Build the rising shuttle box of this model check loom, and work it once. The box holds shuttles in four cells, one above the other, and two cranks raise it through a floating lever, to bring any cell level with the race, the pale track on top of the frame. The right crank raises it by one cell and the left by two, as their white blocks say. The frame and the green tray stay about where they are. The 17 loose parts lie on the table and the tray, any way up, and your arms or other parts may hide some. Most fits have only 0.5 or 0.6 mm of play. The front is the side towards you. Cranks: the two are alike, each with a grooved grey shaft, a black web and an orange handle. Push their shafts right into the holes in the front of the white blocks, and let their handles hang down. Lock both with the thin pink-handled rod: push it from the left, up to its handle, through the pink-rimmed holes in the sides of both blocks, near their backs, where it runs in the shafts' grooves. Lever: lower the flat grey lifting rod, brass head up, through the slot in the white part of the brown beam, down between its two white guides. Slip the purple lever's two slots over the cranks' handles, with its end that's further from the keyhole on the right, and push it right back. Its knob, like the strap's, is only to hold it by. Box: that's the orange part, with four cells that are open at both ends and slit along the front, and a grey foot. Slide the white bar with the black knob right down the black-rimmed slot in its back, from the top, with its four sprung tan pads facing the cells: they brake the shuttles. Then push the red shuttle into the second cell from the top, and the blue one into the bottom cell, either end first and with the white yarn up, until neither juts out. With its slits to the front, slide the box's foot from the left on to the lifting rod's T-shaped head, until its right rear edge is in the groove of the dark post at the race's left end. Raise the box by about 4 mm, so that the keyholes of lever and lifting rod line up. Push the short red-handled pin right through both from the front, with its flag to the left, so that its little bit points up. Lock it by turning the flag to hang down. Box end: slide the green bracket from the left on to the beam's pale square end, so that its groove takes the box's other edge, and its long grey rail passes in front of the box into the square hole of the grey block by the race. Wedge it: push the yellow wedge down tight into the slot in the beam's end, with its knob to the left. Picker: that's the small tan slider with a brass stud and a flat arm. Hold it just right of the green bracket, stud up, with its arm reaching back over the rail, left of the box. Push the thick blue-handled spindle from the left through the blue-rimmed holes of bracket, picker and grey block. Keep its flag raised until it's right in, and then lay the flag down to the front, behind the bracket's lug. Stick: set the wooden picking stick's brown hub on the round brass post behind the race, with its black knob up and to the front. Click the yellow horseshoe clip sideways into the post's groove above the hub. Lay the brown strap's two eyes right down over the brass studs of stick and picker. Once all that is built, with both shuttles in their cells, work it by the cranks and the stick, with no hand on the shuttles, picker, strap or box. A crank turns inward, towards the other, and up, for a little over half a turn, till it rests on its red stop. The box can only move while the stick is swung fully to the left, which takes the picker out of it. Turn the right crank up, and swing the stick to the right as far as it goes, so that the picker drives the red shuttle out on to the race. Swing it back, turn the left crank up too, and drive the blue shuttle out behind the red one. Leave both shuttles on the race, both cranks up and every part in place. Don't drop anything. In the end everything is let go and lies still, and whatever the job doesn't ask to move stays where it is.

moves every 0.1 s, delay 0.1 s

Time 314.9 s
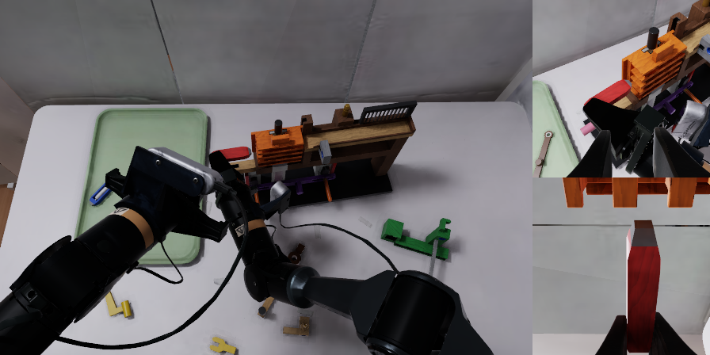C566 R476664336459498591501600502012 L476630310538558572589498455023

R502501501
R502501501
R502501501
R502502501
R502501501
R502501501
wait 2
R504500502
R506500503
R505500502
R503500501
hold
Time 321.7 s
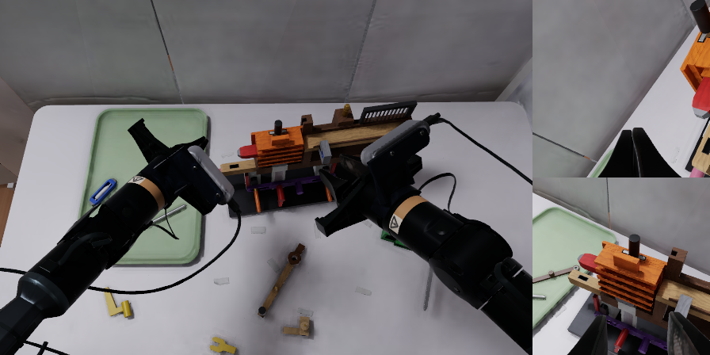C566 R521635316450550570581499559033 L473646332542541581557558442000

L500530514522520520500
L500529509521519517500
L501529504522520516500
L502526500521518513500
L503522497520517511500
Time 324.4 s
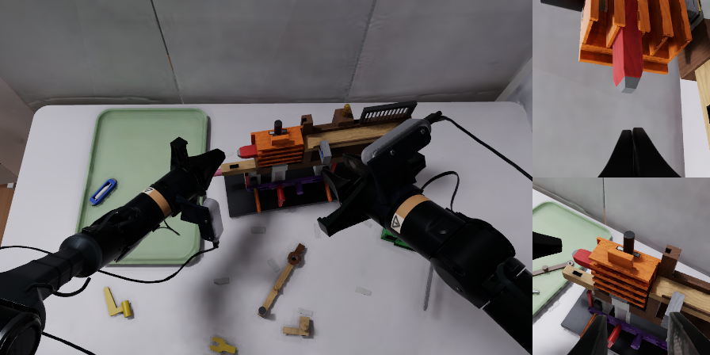C566 R522635316451552570581496559033 L478667337563523574504594467000

L507498500501500498500
L514497500502501497500
L516497501
L515497501
L513497502
L512498502
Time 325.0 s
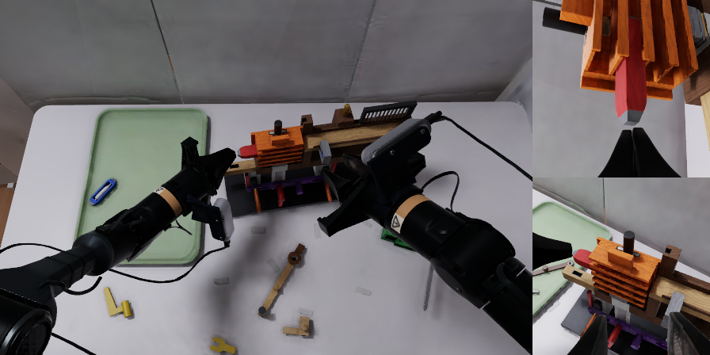C566 R522635316451552570581496559033 L483666337565521574506595468000

L512500502
L511502502
L511503502
L513502501
L515502501
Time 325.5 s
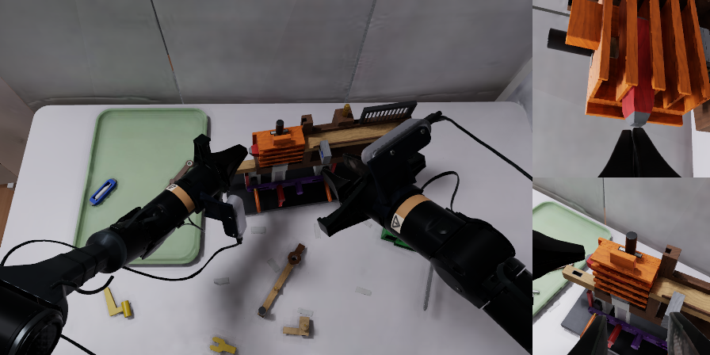C566 R522635316451552570581496559033 L489665338565519574507595469000

L517502502
L511502502
L505503501
L503502498
L501502497
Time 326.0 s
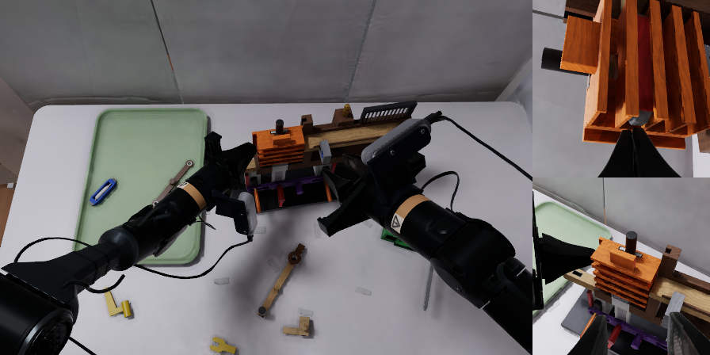C566 R522635316451552570581496559033 L492665339564520575508595469000

L501501497
L501501497
L501502497
L501502497
L501501497
L501502497
L501502497
L501501497
L501502497
L501502497
L501502497
L501501497
L501501497
L487505499497498503500
L473509500495496504500
L455521517488488507500
L442531534482480508500
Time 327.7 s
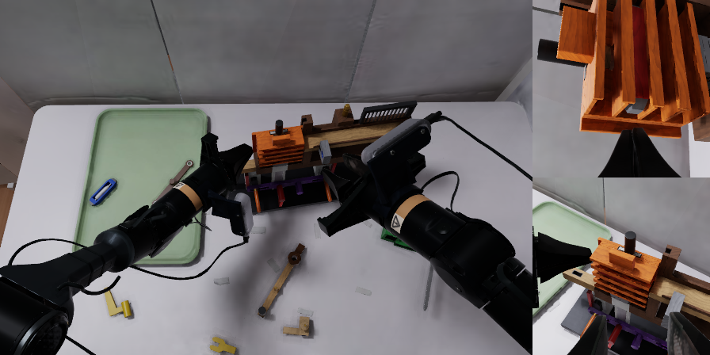C566 R522635316451552570581496559033 L488667340562523575506594466000

L435535540478476508500
L433535540476474507500
L431537534474473506540
L430537528473472505540
L430536519473471503530
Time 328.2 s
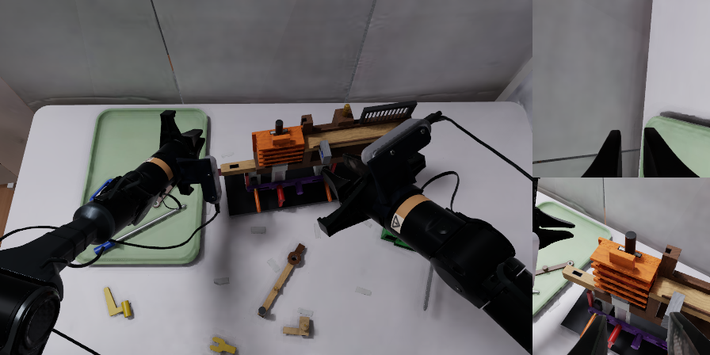C566 R522635316451552570581496559033 L463679354532552579511581443022

L432534511472471502510
L434532502472472500500
L436530496472472499500
L440527488472473498500
L444524483471473497500
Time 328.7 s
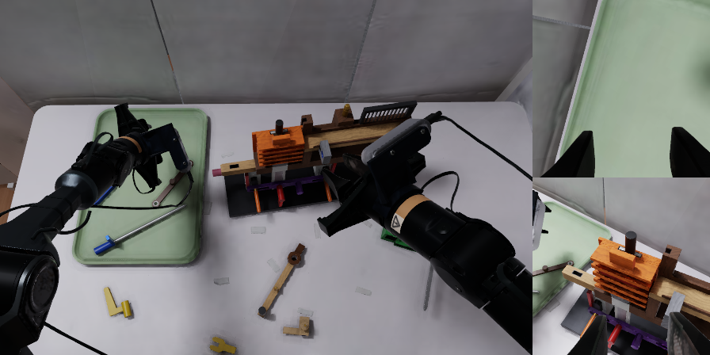C566 R522635316451552570581496559033 L437691358503579562535557426042

L449520476471474496500
L453517471471474494500
L461513469473476494500
L467510468474478493500
L474508469477481493500
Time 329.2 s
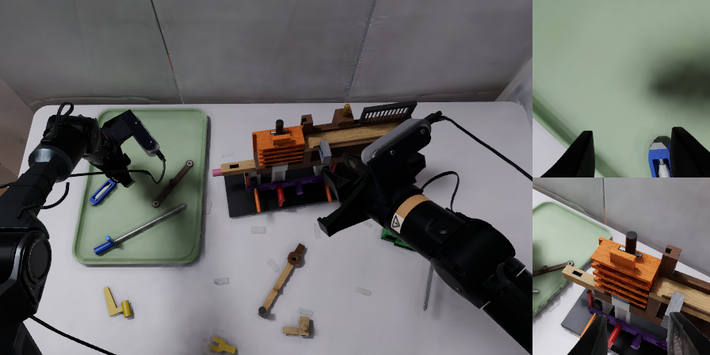C566 R522635316451552570581496559033 L418698350493596528564525428042

L480506470479483493500
L486511476484487495500
L491515482488491497500
L495512489493495498500
L497507493495497499500
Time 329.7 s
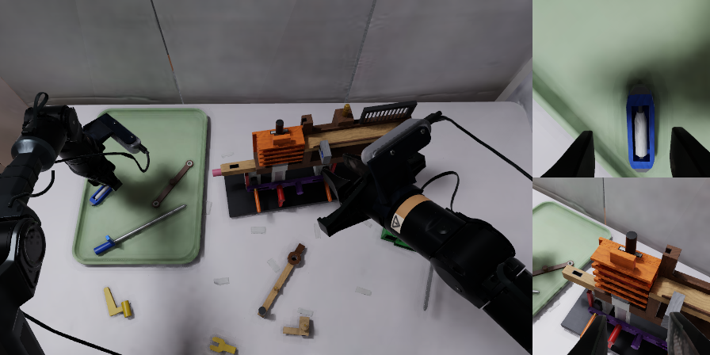C566 R522635316451552570581496559033 L412702342497600506578506438042

L498501495497498499500
L498499495
L498500495
L498500495
L498500495
L498500495
L498499495
L498500496
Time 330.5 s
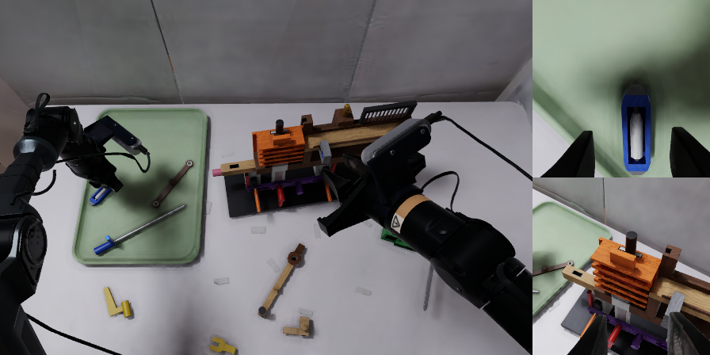C566 R522635316451552570581496559033 L412703341498600504579504438042

L499500497
L499499498
hold
hold
hold
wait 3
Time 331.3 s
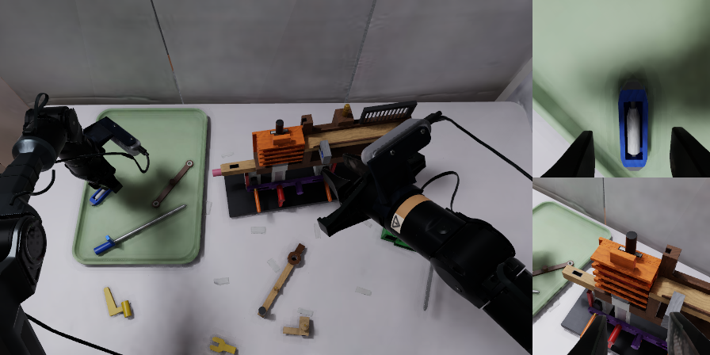C566 R522635316451552570581496559033 L412703341498600503579503439042

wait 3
L500511500
L500522499499499499500
L500527498
L500529498
L500522499
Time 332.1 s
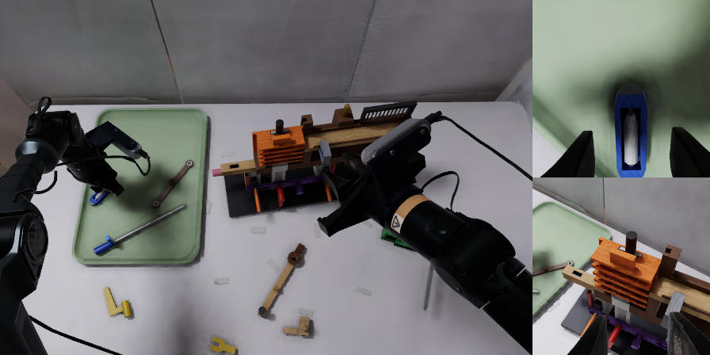C566 R522635316451552570581496559033 L412708340499600501580502439042

L501516501
L500511501
L500508500
L501506500
L501506499
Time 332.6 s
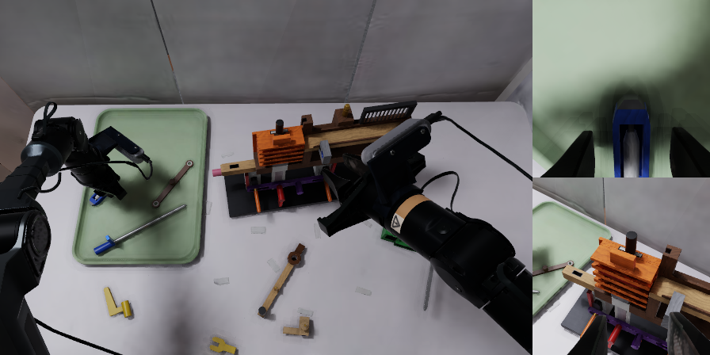C566 R522635316451552570581496559033 L412711340499600501580501440042

L500506499
L500506499
L500505500
L500505500
L500505500
L500505500
L501505500
L501504500
L500503499
L500502499
L500502499
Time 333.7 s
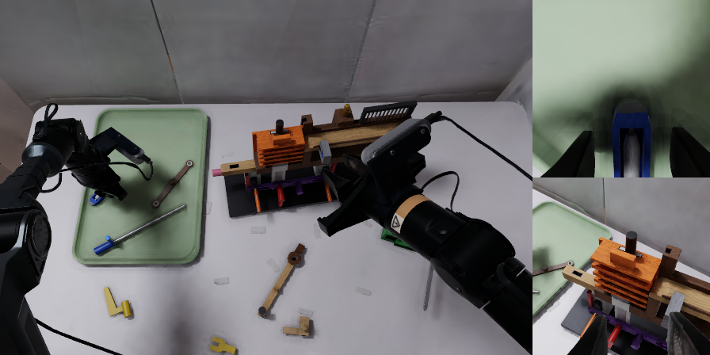C566 R522635316451552570581496559033 L412712340499600501580502440042

L501502500
L500502500
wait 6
L501501499499500500460
L500500499499500500460
L500500499499500500474
L500500500499500500482
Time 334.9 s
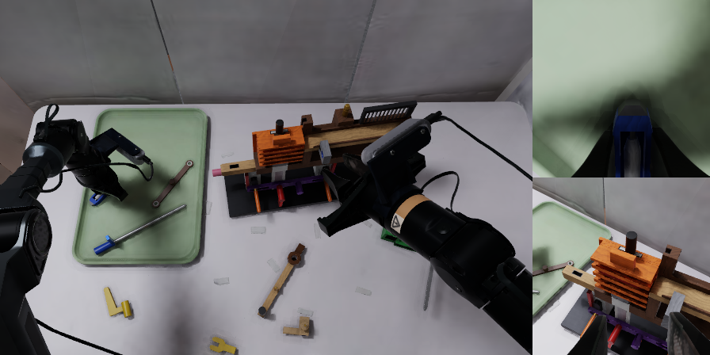C566 R522635316451552570581496559033 L412713340499600501580502440019

L500500500500500500482
L500499500500500500482
L501486500
L502473499500502500490
L510469491500512500490
L518468483500522500490
L522478478500527499490
L524488475499528499490
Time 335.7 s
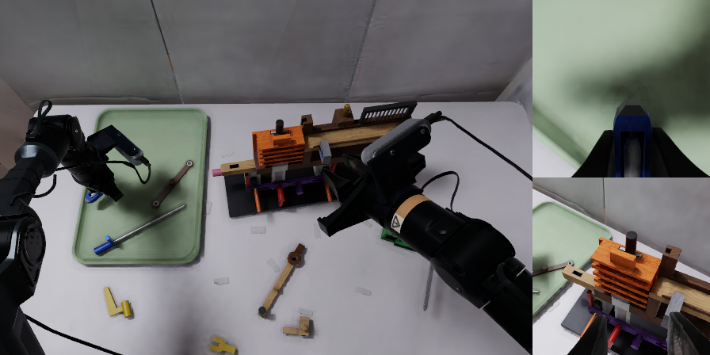C566 R522635316451552570581496559033 L414705337499600502572502431019

L519500479499523499490
L515509484500519500490
L509514493501512500490
L506515498502507500490
L503509502502504500490
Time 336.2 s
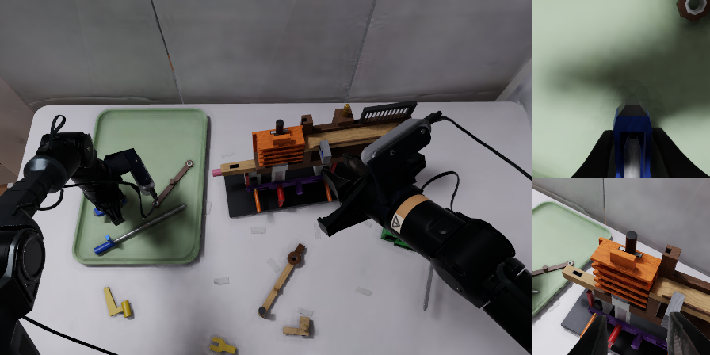C566 R522635316451552570581496559033 L420707329501600500552499415019

L503505501
L503501500
L503500500
L503500500
L503500500
L503500500
L503500500
L502500500
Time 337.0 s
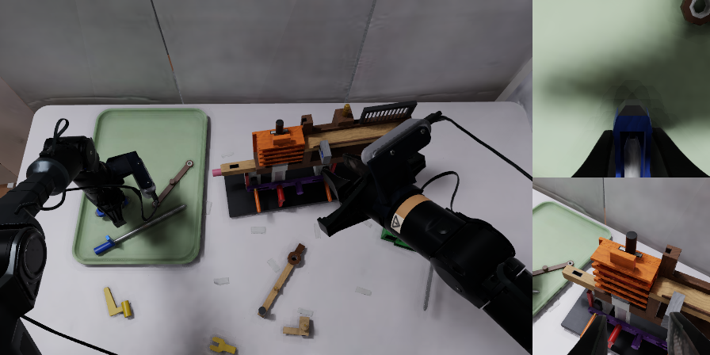C566 R522635316451552570581496559033 L420709329501600501550500414019

hold
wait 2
L501503500
L502506500
L502507500
L501508500
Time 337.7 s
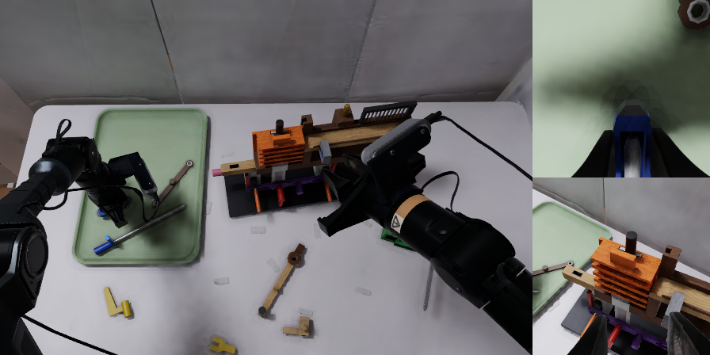C566 R522635316451552570581496559033 L421710329501600501549500413019

L501508500
L500507500
L500505500
L500502500
hold
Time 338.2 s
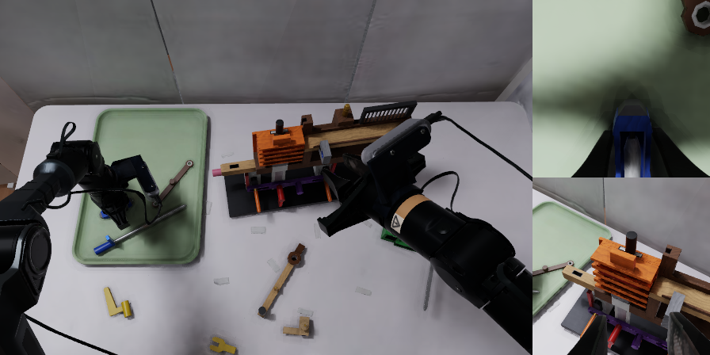C566 R522635316451552570581496559033 L421713329501600501549500413019

hold
L500501500501499500514
L500501500501499500513
L500501500501500500509
hold
hold
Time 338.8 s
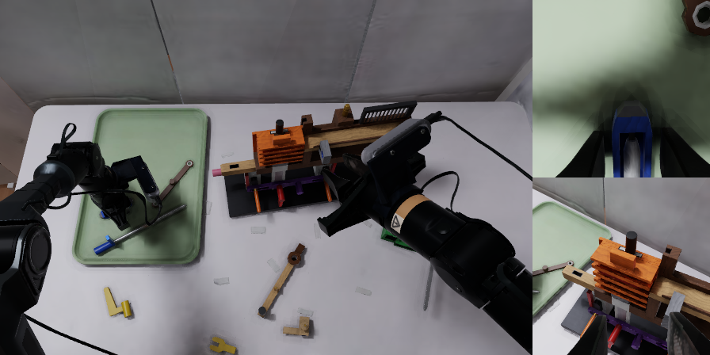C566 R522635316451552570581496559033 L421713329501600502549501413030

hold
L500480501
L499460502501499500500
L497461497500488497500
L495471492497477494500
L495487488494469491500
L493496487493465490500
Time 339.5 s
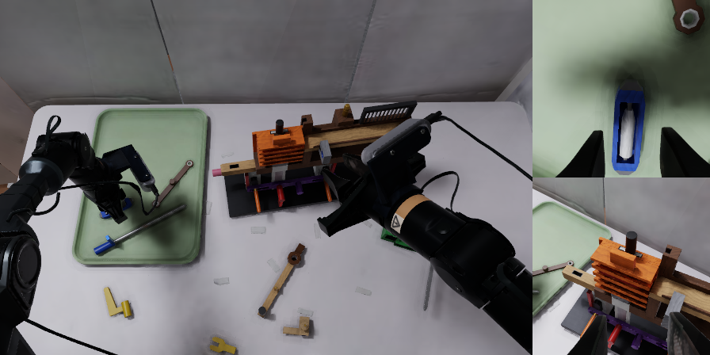C566 R522635316451552570581496559033 L421704329504600502560499420030

L495499488493464490500
L496500488493464490500
L497500489492464490500
L497500489491464490500
L497499490491464490507
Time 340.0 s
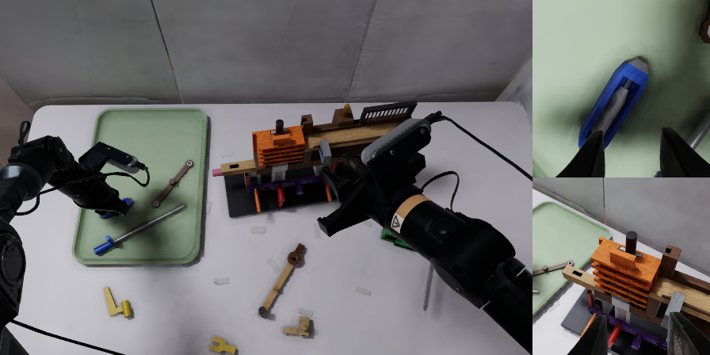C566 R522635316451552570581496559033 L419705325517598500589484458030

L497499490490464490507
L498498490490464490500
L498498491489464490500
L498497492489465489500
L498496493489465489500
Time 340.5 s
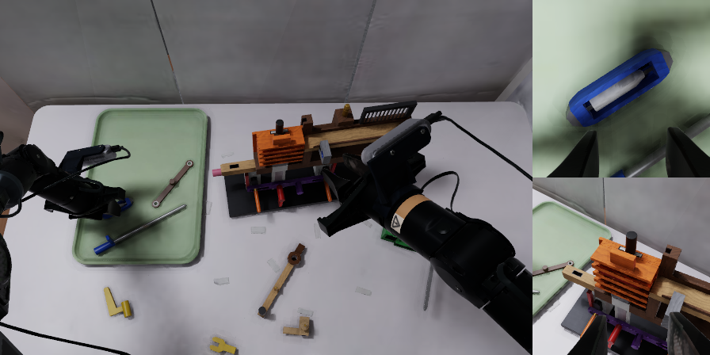C566 R522635316451552570581496559033 L418705323530595501595470508037

L498496493488465489500
L498496494488465489500
L498496495488465488500
L497495495488466488500
L497494496488467488500
